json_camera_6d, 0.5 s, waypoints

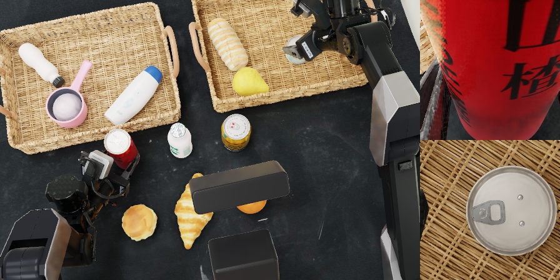R 206 -229 1167, -39 -18 90, 75 -64 19, 93. L -187 31 1128, 43 -71 56, 89 44 -13, 55. Camera 1142, 0 -28 -96
{"right": {"position": [0.206, -0.229, 1.167], "rotation": [-0.538, -0.751, -0.383, 0.748, -0.635, 0.194], "gripper": 0.093}, "left": {"position": [-0.187, 0.031, 1.128], "rotation": [0.154, -0.553, -0.818, 0.889, 0.439, -0.129], "gripper": 0.055}}

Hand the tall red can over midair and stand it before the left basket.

{"right": {"position": [0.208, -0.219, 1.200], "rotation": [-0.542, -0.743, -0.392, 0.739, -0.644, 0.198], "gripper": 0.094}, "left": {"position": [-0.188, 0.033, 1.128], "rotation": [0.149, -0.563, -0.813, 0.895, 0.426, -0.131], "gripper": 0.089}}
